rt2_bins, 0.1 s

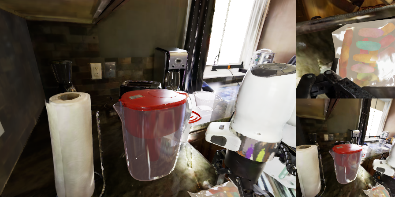R 210 287 20, -1 -1 -100, -57 82 0, 88. Camera 328 607 399, 33 -87 -36, -93 -37 3

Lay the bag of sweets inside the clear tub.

0 128 128 128 128 128 128 0
